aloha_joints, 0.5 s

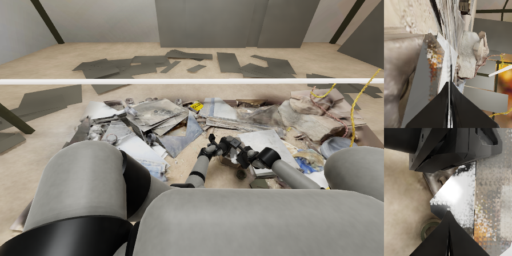R joints 13 49 -19 -127 0 55 -18, 440 -198 105, 45 15 -88, 66 -72 21, 0. L joints 9 -21 -11 -63 53 29 -8, 544 -179 111, 61 -73 -31, 20 -23 95, 2. Torso joints 14. Base. Camera 63 59 738, 69 0 -72, 1 -100 0
[0.153, -0.363, -0.187, -1.108, 0.919, 0.509, -0.145, 0.02, 0.220, 0.852, -0.327, -2.223, 0.006, 0.964, -0.306, 0.00, 0.014, 0.000, 0.000, 0.000]

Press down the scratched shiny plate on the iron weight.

[0.110, -0.369, -0.153, -1.043, 0.906, 0.506, -0.182, 0.00, 0.201, 0.818, -0.351, -2.156, -0.019, 0.933, -0.306, 0.00, 0.014, 0.000, 0.000, -0.001]
